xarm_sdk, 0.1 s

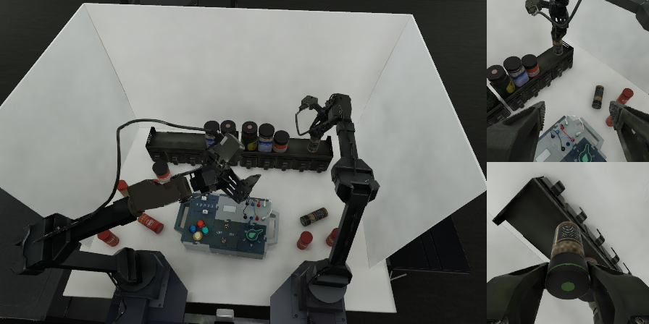R 520 -300 249, 10 14 -99, -76 65 2, 40. L 206 -39 490, 58 -62 -53, -73 -68 0, 66. Camera -161 -48 1096, 54 3 -84, 5 -100 0
right.set_servo_cartesian([520.2, -300.3, 249.2, 178.9, 9.9, -130.6])
right.set_gripper_position(511)
left.set_servo_cartesian([206.3, -38.9, 490.1, -180.0, -58.1, -46.8])
left.set_gripper_position(843)

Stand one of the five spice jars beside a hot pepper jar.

right.set_servo_cartesian([554.2, -261.3, 256.6, 179.8, 11.6, -115.1])
right.set_gripper_position(0)
left.set_servo_cartesian([206.3, -39.0, 490.3, -180.2, -58.2, -46.6])
left.set_gripper_position(850)
